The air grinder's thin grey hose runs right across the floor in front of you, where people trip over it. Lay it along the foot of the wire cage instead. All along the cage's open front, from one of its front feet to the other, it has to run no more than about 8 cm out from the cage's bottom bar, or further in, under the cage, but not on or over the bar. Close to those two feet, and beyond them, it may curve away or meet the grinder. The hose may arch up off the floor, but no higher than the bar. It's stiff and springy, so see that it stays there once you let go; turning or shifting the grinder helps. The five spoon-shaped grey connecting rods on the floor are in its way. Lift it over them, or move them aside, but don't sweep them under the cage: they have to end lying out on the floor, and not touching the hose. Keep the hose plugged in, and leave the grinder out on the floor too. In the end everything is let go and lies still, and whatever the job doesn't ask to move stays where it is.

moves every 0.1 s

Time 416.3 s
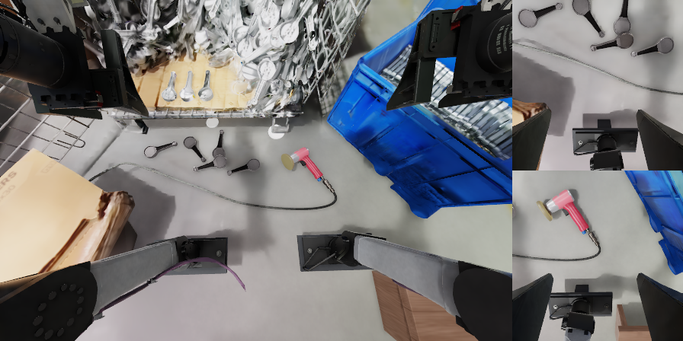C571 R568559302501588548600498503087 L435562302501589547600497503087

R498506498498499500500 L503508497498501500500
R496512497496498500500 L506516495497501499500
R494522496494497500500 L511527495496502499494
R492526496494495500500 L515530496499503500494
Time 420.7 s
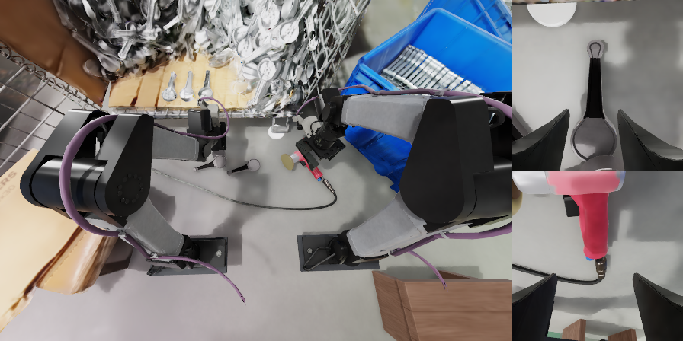C571 R554640305500600498585501553078 L457649335503573568600500495048

L500497505
L500499503
hold
hold
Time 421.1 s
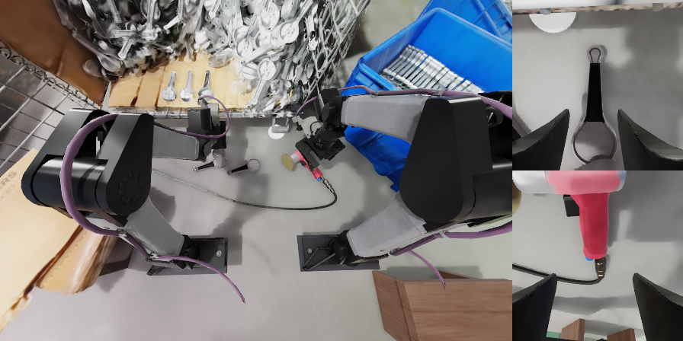C571 R555640305501600498584501554078 L457649336503573569600500495048

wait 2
L500506503
L500511505
L500515504
L500511501
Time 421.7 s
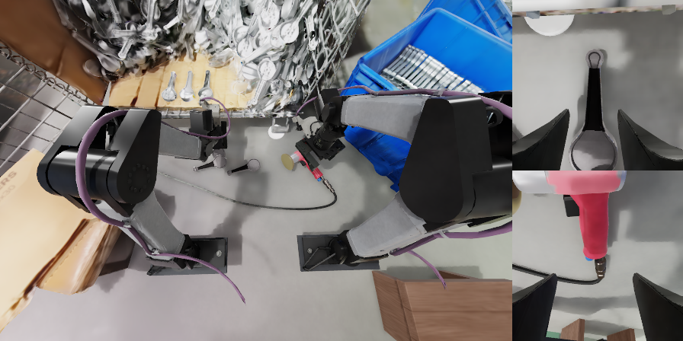C571 R555640305501600498584500554078 L457652337503573569600500495048

L500508502
L500506504
L500507504
L500508502
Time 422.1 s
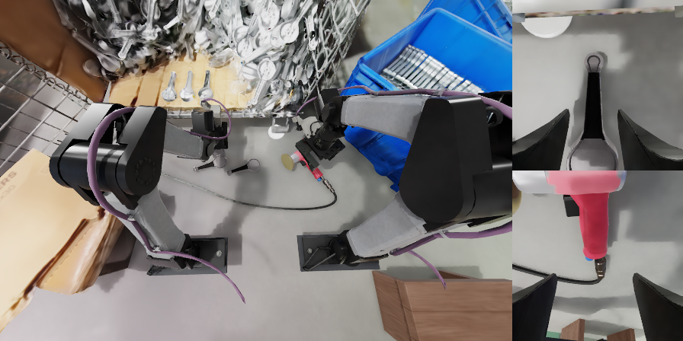C571 R555640305501600498584500554078 L457654339503572569600500495048

L500508502
L500508502
L500505501
L500503500
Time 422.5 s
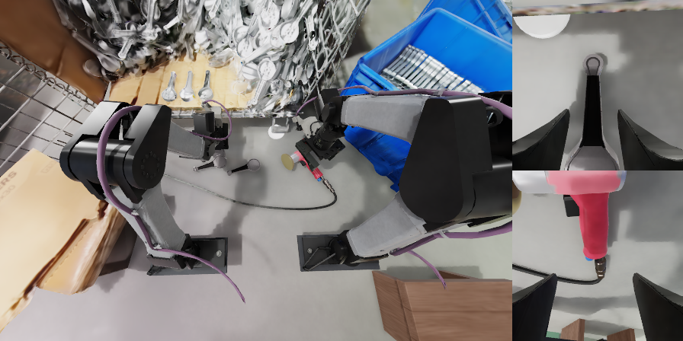C571 R555640305501600498584500554078 L458657339503573569600500495048

hold
hold
hold
hold
L500501499500500500460
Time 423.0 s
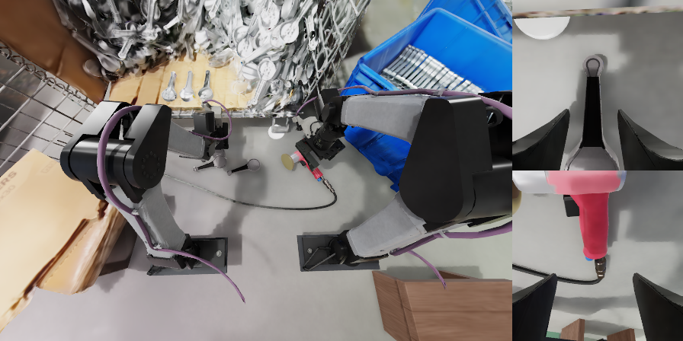C571 R555640305501600498584500554078 L458657340503573569600500495048

L500501499500500500460
L500501499500500500470
L500501498499500500482
L500501498499500500481
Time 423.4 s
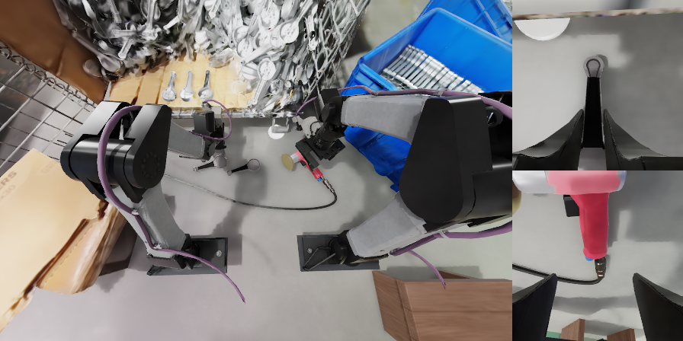C571 R555640305501600498584500554078 L458657340503572569600501495019

L500501499500500500481
L505497508501498499490
L510493517502495499490
L508493517502488499490
L507493512501481500490
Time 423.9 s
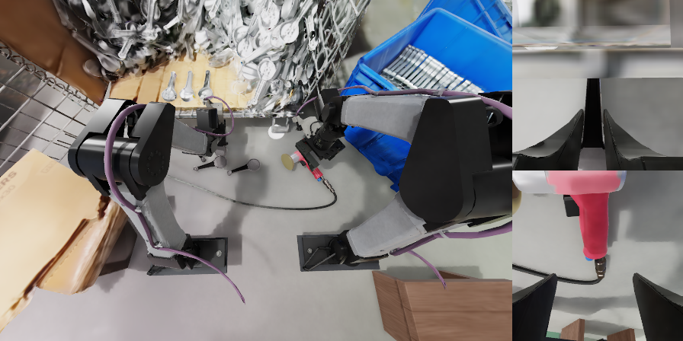C571 R555640305501600498584500554078 L459656343501572569600500499019

L504494507500476500490
L502494507501472500490
L499492506503470500490
L498492505504469500490
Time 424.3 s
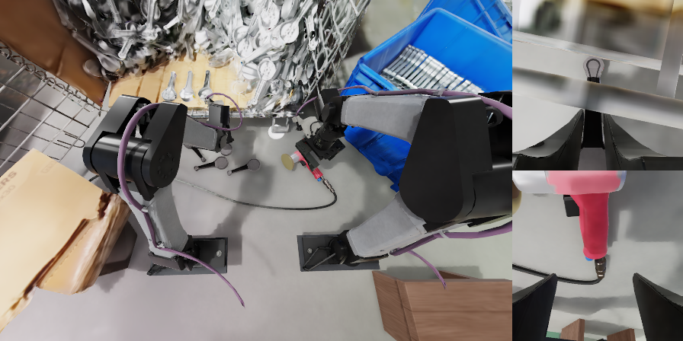C571 R555640305501600498584500554078 L461656344485574566598501522019

L500492500504469500490
L502493496504469500490
L504492494505468500490
L504492495506467500490
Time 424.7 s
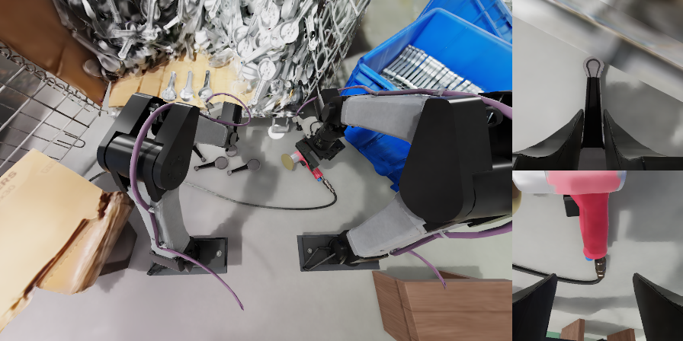C571 R555640305501600498584500554078 L463656340467575557588503547019

L504491496507466501490
L504491497508466501490
L503494495509467501490
L502497493509468502490
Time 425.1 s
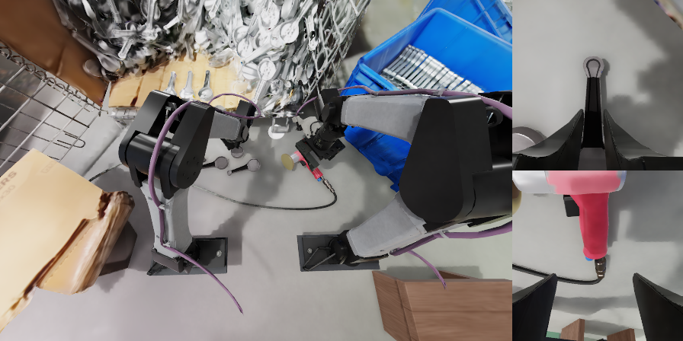C571 R555640305501600498584500554078 L465656336451576543570506571019

L501500490509470502490
L501504488509472503490
L497502487508477502490
L494501487507481502490
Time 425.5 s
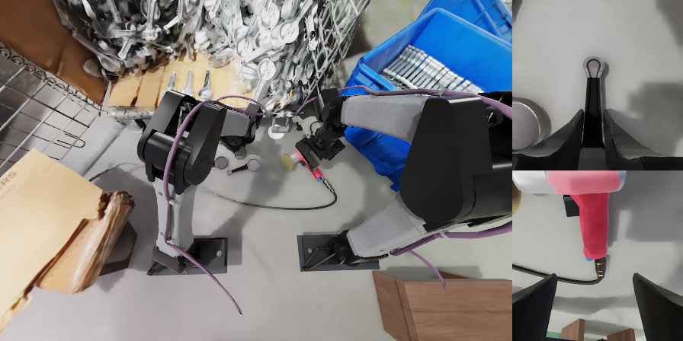C571 R555640305501600498584500554078 L466657332440574532550503586019

L495501491505488502521
L496501495503493503521
L497500497502496504518
L498500498502498503500
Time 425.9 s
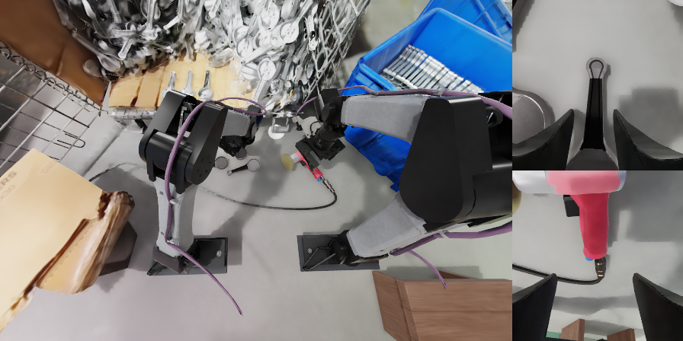C571 R555640305501600498584500554078 L465657330438573529543501590039

L498500498501499504500
L498500497500500504500
L498500498500500503500
L504491501502501501500
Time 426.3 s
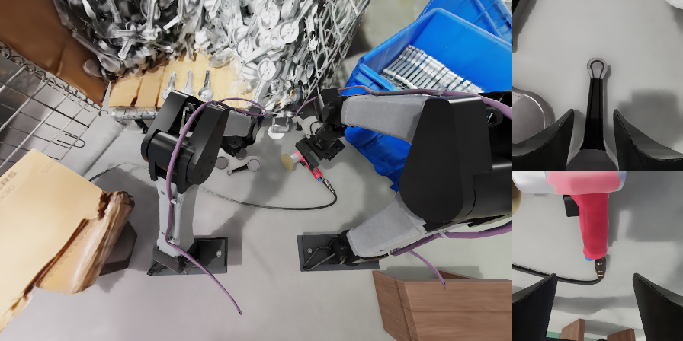C571 R555640305501600498584500554078 L465657330437572529543501591039

L509482503503501500500
L505469498502502500500
L500457496502503499500
L485456497503505498507
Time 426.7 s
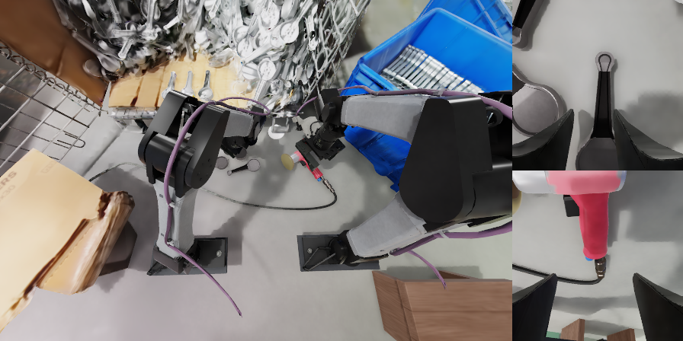C571 R555640305501600498584500554078 L465652327436571529544504590041

L471463495501508497507
L459475490498511498500
L464484489495509499500
L466489491494513499500
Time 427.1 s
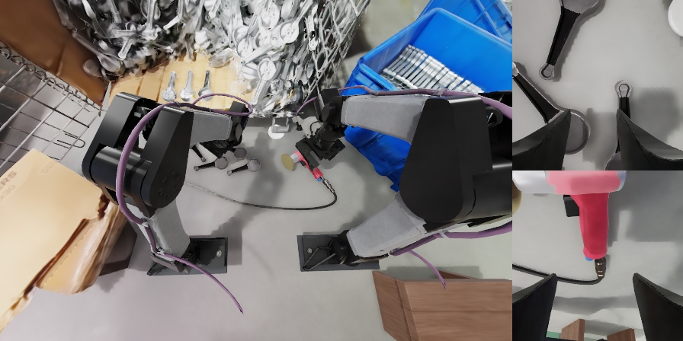C571 R555640305501600498584500554078 L455647325439572533550502587046

L466493496496517497500
L459494494495519496500
L456497494493522497500
L461500496494524497500
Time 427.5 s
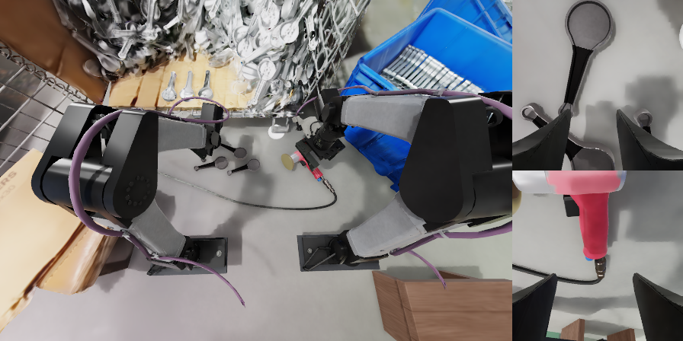C571 R555640305501600498584500554078 L441648326447575540561500580046

L468502496494525498500
L482499496495520498500
L490501500497516498500
L494503505500512498500
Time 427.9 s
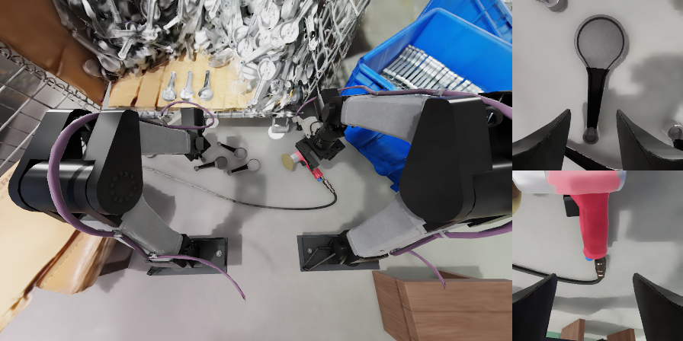C571 R555640305501600498584500554078 L434650325455577544572503569046

L492506504500509498500
L493509498498507499500
L495513496498506499500
L498511498499505499500
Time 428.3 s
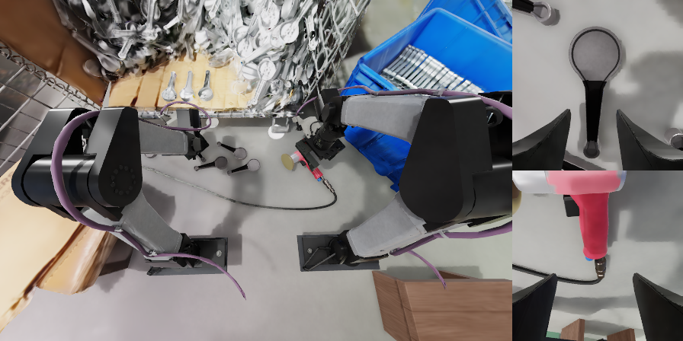C571 R555640305501600498584500554078 L432653327457577547576502565046

L498511499499503498500
L498510499499503498500
L497508501
L497506503
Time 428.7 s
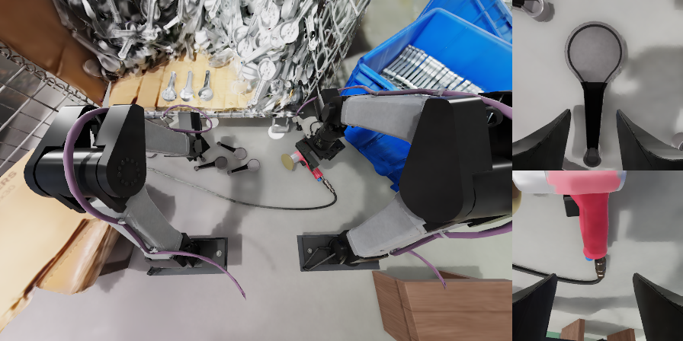C571 R555640305501600498584500554078 L432656327458578546577503564046

L497504503
L498501503
L498499503
L498499503
L498499503
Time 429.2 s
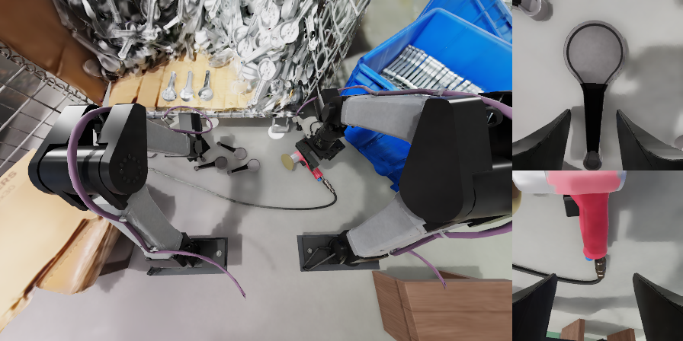C571 R555640305501600498584500554078 L432657327458578546577503564046

L498499503
L498499502
L499498501
hold
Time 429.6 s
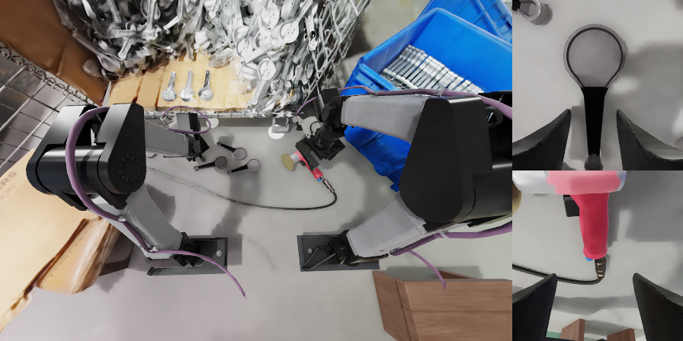C571 R555640305501600498584500554078 L431657327460578547578502563046

hold
hold
hold
L500499500501500500460
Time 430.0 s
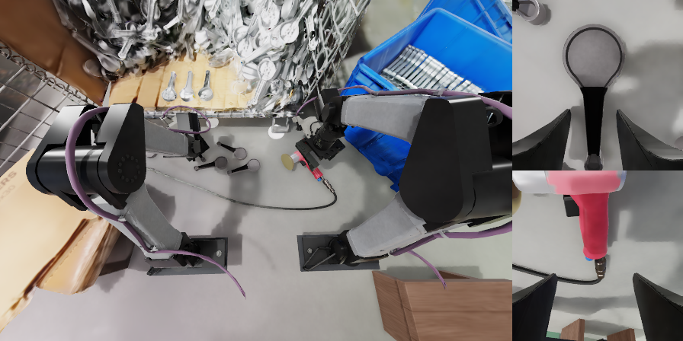C571 R555640305501600498584500554078 L431657328460578547578502563037

L500499500501500500460
L500499499500499500473
L500500498500499501482
L500499498500499501482
L499499498500499501482
L502487500502500501490
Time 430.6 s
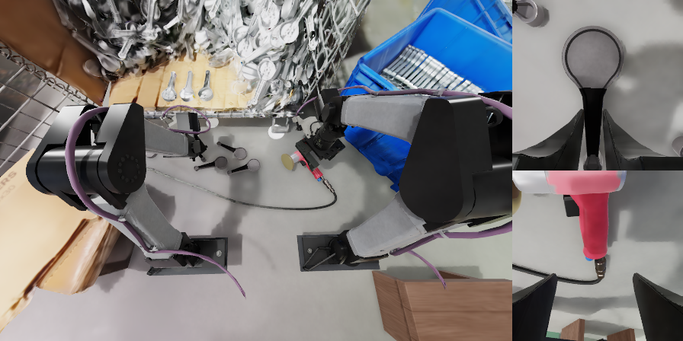C571 R555640305501600498584500554078 L431657328460578548578501563019

L505475502504500501490
L504468500504500501490
L504463501505499501490
L506472503504496500490
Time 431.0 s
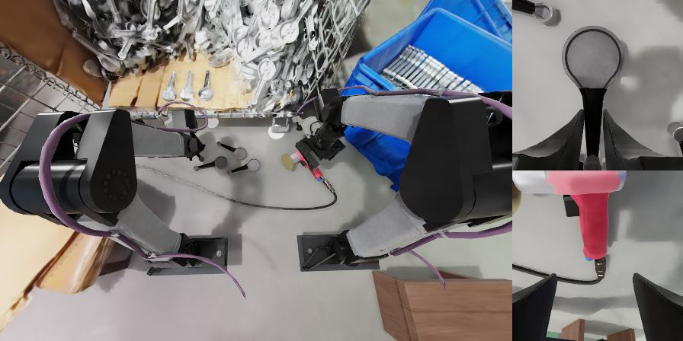C571 R555640305501600498584500554078 L431651326460578548578501563019

L508483505502494500490
L505489507502486500490
L501486513505479501490
L497485517507474501490
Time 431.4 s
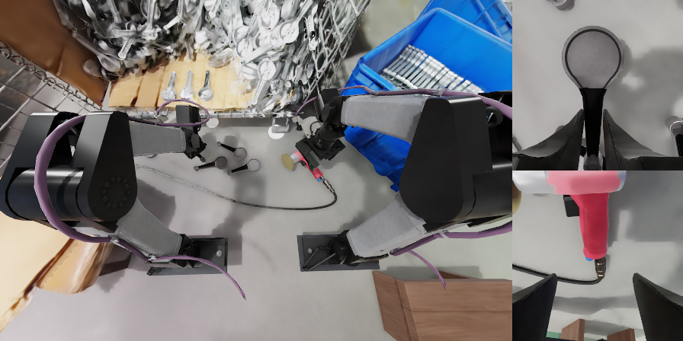C571 R555640305501600498584500554078 L433648324455580540569503572019

L495490514507472501490
L494495511506471501490
L495496510506470502490
L495496511507470502490
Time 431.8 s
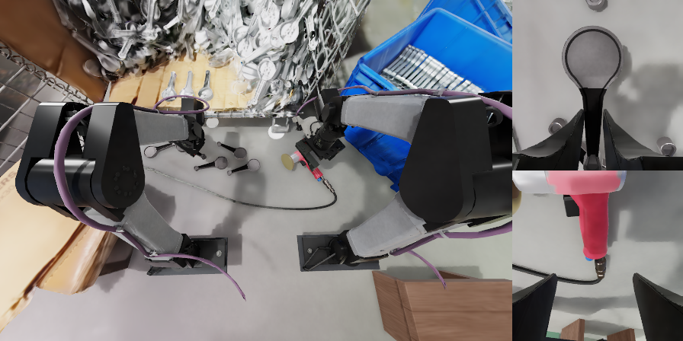C571 R555640305501600498584500554078 L431648323445580524546505588019

L496496512508470503490
L495504500505475503490
L495513490502479504490
L496520491501486504490
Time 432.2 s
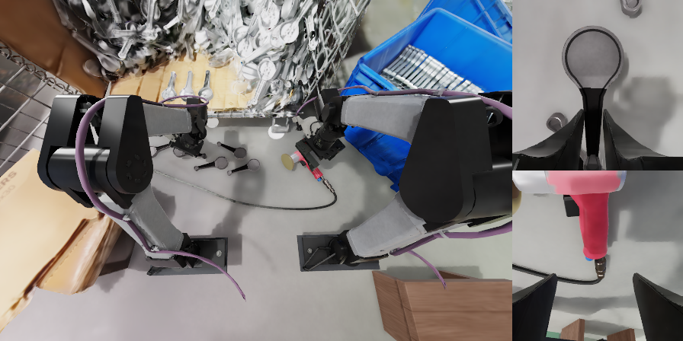C571 R555640305501600498584500554078 L430650320440579510524506597019

L497525498501492503490
L499523503502496503490
L499521505503498503490
L499513505503499503490
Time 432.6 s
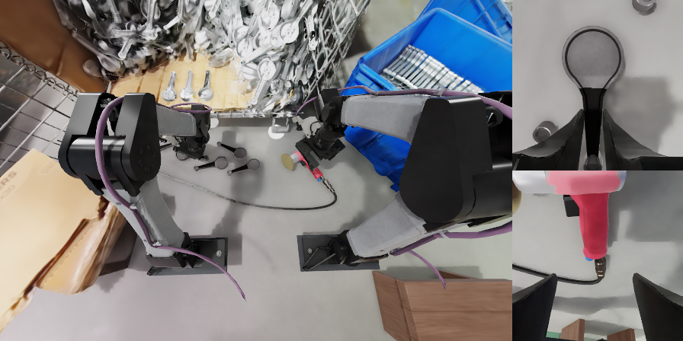C571 R555640305501600498584500554078 L429657321439579509519503598019

L499508504502500503490
L500505502501500502525
L500505500499500502525
L500505498499500502521
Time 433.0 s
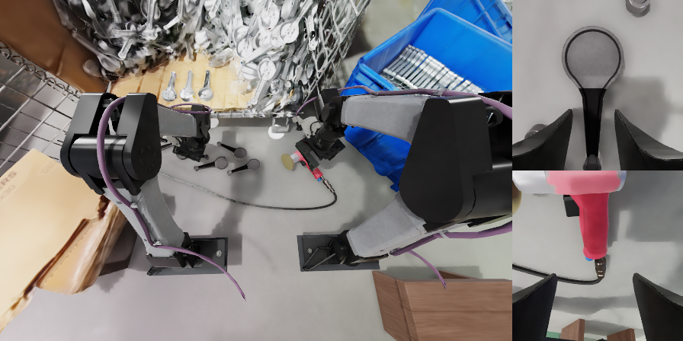C571 R555640305501600498584500554078 L429657322439578511519501598042

L500505498
L500505498
L500505498
L500505498
